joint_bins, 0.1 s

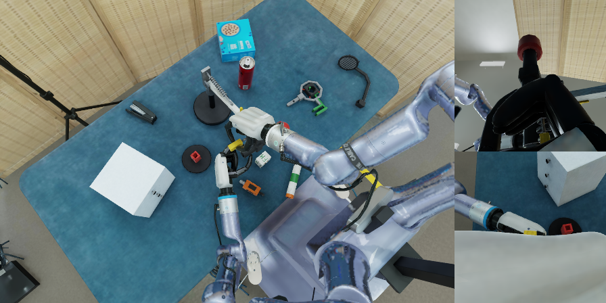R joints 137 -75 2 -94 70 58 -32, 401 95 247, 2 69 -73, 99 -10 -7, 15, tips -21 96 108, -42 108 136, -31 76 72, -48 78 65, -63 79 55. L joints -34 -105 -8 -65 95 69 -68, 378 59 162, -12 -94 32, 99 -9 9, 27, tips 9 95 113, 31 117 139, 29 79 84, 44 75 72, 59 76 62. Camera 242 261 920, 22 -19 -96, -65 -76 0

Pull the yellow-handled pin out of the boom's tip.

125 134 128 126 127 122 120 0 128 128 128 128 128 128 128 128 128 128 128 128 128 128 128 128 128 128 128 128 128 128 1 128 128 128 128 128 128 128 128 128 128 128 128 128 128 128
